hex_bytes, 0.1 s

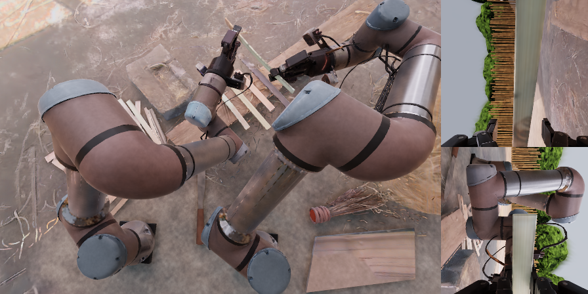R 144 564 373, -97 1 -26, -1 -100 -1, 22. L 33 561 513, 39 0 92, 0 100 0, 58. Camera 837, -4 97 25, 100 4 0

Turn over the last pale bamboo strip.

8008078008098057FDFFD7FF7FC7FE800800800576
